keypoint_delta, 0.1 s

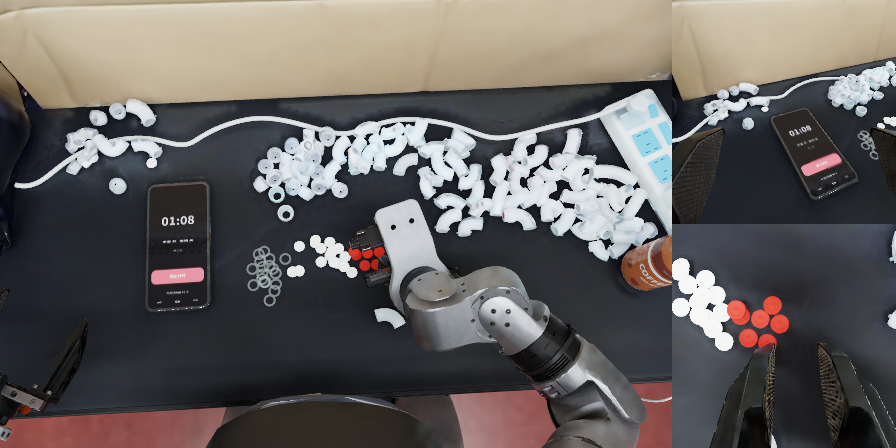R 66 724 135, -17 87 47, 94 1 33, 22. L -283 582 55, 35 26 90, 94 -4 -35, 82. Camera 766, 0 97 24, 100 1 0

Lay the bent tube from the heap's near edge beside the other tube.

R487504556545494532540494503
